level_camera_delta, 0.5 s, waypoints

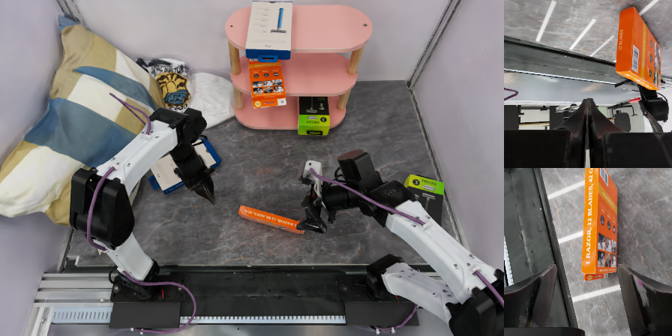R 104 785 328, -82 56 10, 25 20 95, 68. L -132 790 377, 27 93 -25, 83 -10 54, 0. Camera 944, -3 86 51, 100 3 0

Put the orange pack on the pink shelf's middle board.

R498514496524503500501 L486484500525522505500
